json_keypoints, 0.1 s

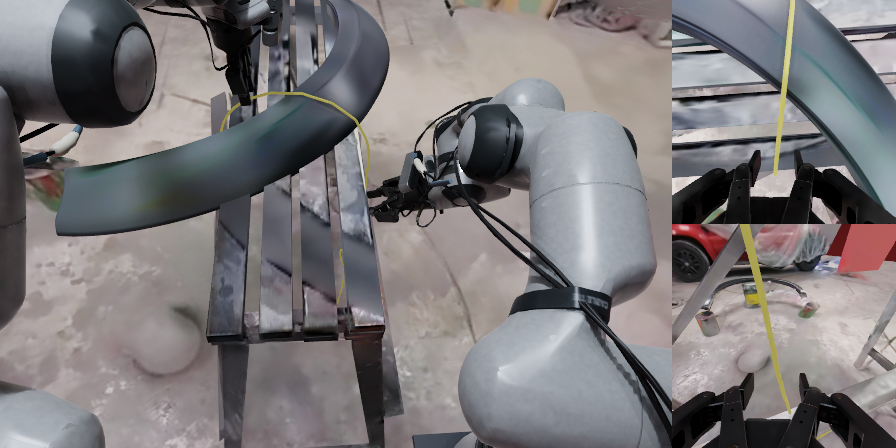R 684 -183 670, 28 82 -50, 95 -33 1, 57. L 704 90 998, -3 -8 -100, -100 8 2, 44. Camera -128 -18 1605, 62 -7 -78, -7 -100 3
{"right": {"points": [649.6, -280.5, 730.8, 647.4, -170.0, 670.2, 720.1, -195.1, 670.6]}, "left": {"points": [706.8, 100.3, 1117.5, 672.1, 92.8, 998.5, 735.5, 87.9, 997.4]}}

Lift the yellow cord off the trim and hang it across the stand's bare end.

{"right": {"points": [655.0, -272.2, 722.8, 653.5, -163.1, 659.6, 726.3, -189.6, 659.5]}, "left": {"points": [703.2, 98.1, 1104.8, 671.2, 90.6, 984.9, 735.4, 86.1, 985.4]}}
